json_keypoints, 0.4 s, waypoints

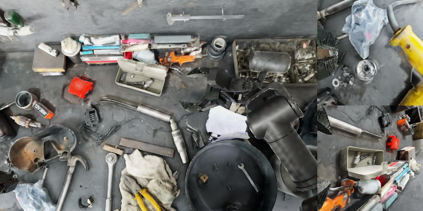R 490 -35 82, 25 75 -62, 95 -32 0, 87. L 218 504 99, 19 -11 -98, 50 87 0, 12. Camera 231 50 990, 22 -1 -98, -4 -100 0
{"right": {"points": [460.2, -124.3, 155.7, 439.5, -17.8, 81.6, 541.1, -51.8, 81.8]}, "left": {"points": [195.1, 516.8, 215.9, 225.8, 517.6, 98.8, 210.0, 490.1, 98.8]}}

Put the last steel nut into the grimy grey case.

{"right": {"points": [460.5, -124.5, 155.9, 439.4, -17.7, 82.3, 541.1, -51.8, 81.9]}, "left": {"points": [200.9, 508.0, 242.9, 228.3, 503.7, 125.7, 218.3, 486.4, 125.7]}}
